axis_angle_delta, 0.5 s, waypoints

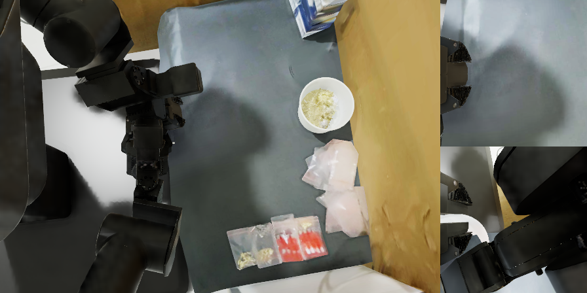R 69 120 -18, -3 80 -60, 98 -9 -17, 10. L 137 105 23, 34 1 -94, 2 -100 0, 0. Camera 197 -132 946, 2 17 -99, 99 -12 0

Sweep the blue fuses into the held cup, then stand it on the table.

right position: -0.2 -0.1 0.0; rotation: -0.11 -0.12 0.99 0.2; gripper: 0.0
left position: 0.7 0.2 0.2; rotation: -0.07 1.00 0.00 3.0
